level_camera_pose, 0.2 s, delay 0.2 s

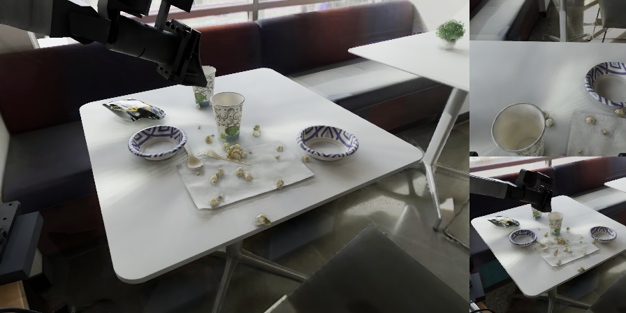R -82 236 609, 70 44 56, 59 9 -80, 30. Camera 443, -1 58 82, 100 2 0
R480559402570544556559509420030

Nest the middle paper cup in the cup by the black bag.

R478568405565549558561511422030
